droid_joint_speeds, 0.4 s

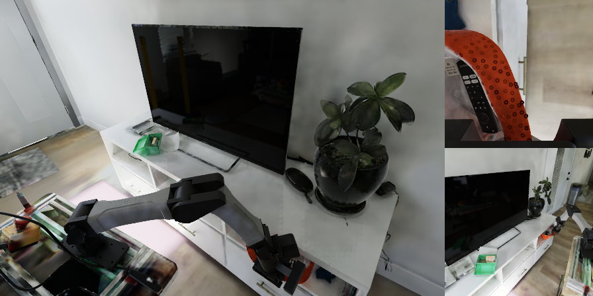R joints -66 172 114 -18 -8 44, 246 -425 -107, 21 -16 -96, -92 31 -25, 28. Camera -215 -507 711, 77 34 -55, 36 -93 -7

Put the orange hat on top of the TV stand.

[0.00, 0.00, 0.00, 0.00, 0.00, 0.00, 1.00]
